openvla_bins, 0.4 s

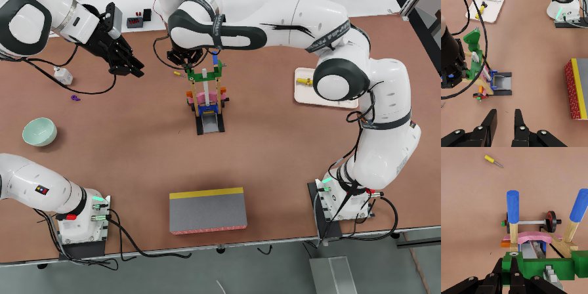R -123 -298 962, 2 41 91, 99 -13 4, 11. L -242 -229 748, 52 31 79, 10 90 -42, 26. Camera 1050, -1 -42 -91

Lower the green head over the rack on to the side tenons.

128 129 130 128 128 128 1 128 128 128 128 128 128 74
